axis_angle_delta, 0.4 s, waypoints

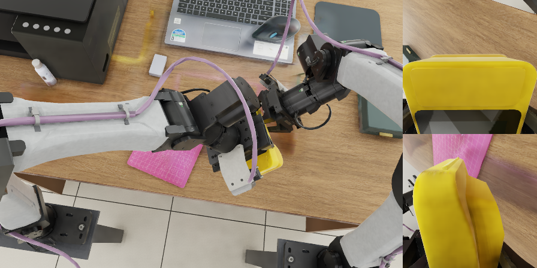R 261 -103 114, -32 68 -66, 4 -69 -73, 38. L 194 -105 128, 5 -67 -74, -35 68 -65, 76. Camera -3 8 714, 35 -1 -94, 14 -99 6

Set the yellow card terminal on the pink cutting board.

right position: 0.0 0.1 0.1; rotation: 0.95 0.29 -0.11 0.6; gripper: 5.4
left position: 0.0 0.1 0.1; rotation: -0.75 0.54 -0.38 0.1; gripper: 3.6
